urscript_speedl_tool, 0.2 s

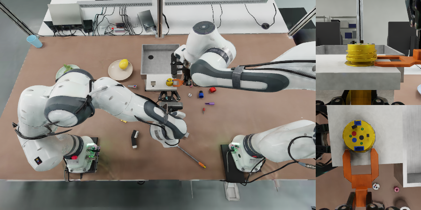R 152 662 391, 2 100 2, 0 -2 100, 15. L 63 728 387, -1 1 100, 100 1 1, 26. Camera 937, -1 94 35, 100 1 0

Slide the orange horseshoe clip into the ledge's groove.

speedl(in_tool([0.012, 0.000, 0.000, 0.00, 0.00, 0.00]), a=5) # right
rq_move(254) # right
speedl(in_tool([0.000, 0.000, 0.000, 0.00, 0.00, 0.00]), a=5) # left
rq_move(254) # left
